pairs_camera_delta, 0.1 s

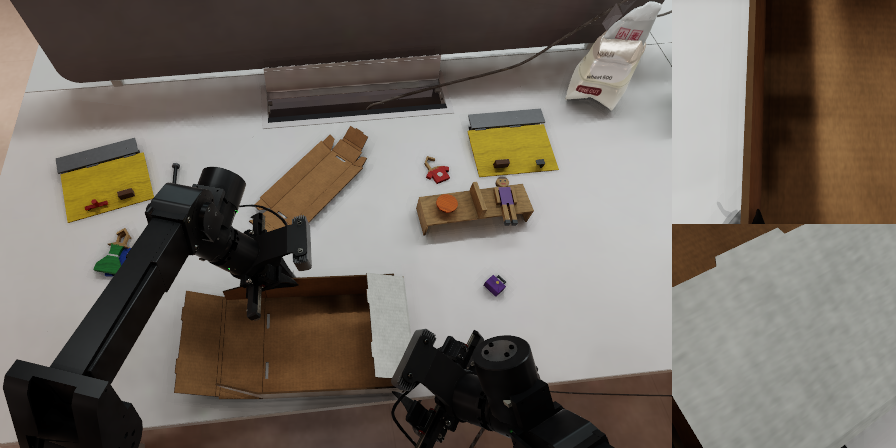R 104 217 689, -60 0 80, 53 -75 40, 55. L -70 89 756, 61 42 67, 4 83 -56, 2. Camera 756, 0 -50 -87

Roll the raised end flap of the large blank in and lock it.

R: position x=-7 y=-3 z=-2 rotation rx=+1.9 ry=-2.9 rz=-7.3 grip=-4 | L: position x=-4 y=+7 z=+9 rotation rx=-0.8 ry=-2.3 rz=+1.3 grip=-2
